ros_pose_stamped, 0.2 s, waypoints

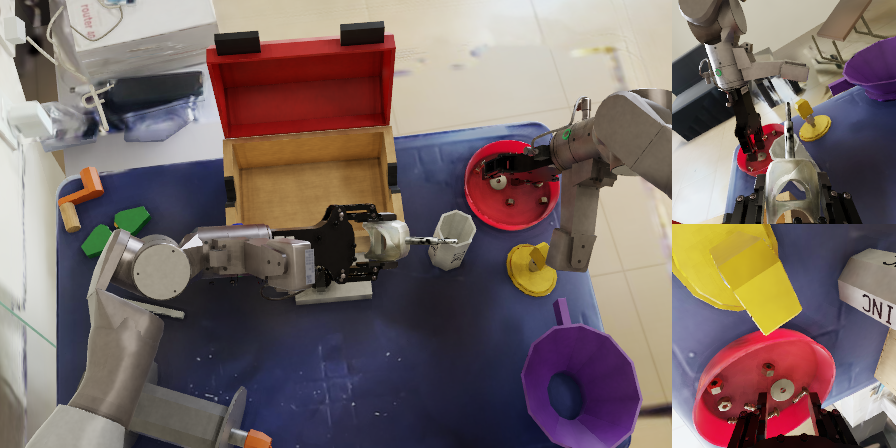R 559 -275 32, 27 32 -91, 12 92 36, 39. L 451 -86 136, 2 -97 -25, -89 9 -45, 48. Camera 153 12 988, 36 -5 -93, -14 -99 0
right_pose: {position: {x: 0.5587, y: -0.2748, z: 0.0319}, orientation: {x: 0.085, y: 0.973, z: 0.176, w: 0.125}}
right_gripper: {position: 0.0386}
left_pose: {position: {x: 0.4512, y: -0.0862, z: 0.1362}, orientation: {x: 0.419, y: -0.669, z: 0.529, w: 0.313}}
left_gripper: {position: 0.0475}

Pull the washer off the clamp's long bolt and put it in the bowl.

right_pose: {position: {x: 0.5569, y: -0.2735, z: 0.0307}, orientation: {x: 0.085, y: 0.973, z: 0.175, w: 0.124}}
right_gripper: {position: 0.0398}
left_pose: {position: {x: 0.4512, y: -0.0862, z: 0.1362}, orientation: {x: 0.419, y: -0.669, z: 0.529, w: 0.312}}
left_gripper: {position: 0.0292}
